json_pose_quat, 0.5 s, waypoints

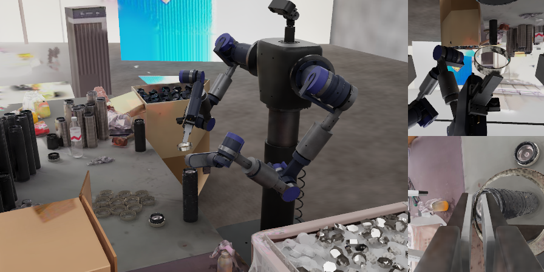R 427 37 327, 43 56 -71, -7 -76 -64, 6. L 409 175 304, -9 -94 -34, 100 -9 1, 87. Camera 939 1675 974, -32 -88 -34, -94 34 0
{"right": {"position": [0.427, 0.037, 0.327], "rotation": [0.326, -0.919, 0.107, -0.194], "gripper": 0.006}, "left": {"position": [0.409, 0.175, 0.304], "rotation": [0.388, 0.606, 0.550, -0.423], "gripper": 0.087}}

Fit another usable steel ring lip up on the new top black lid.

{"right": {"rotation": [0.327, -0.919, 0.107, -0.193], "gripper": 0.003}, "left": {"position": [0.423, 0.026, 0.293], "rotation": [0.385, 0.607, 0.550, -0.425]}}
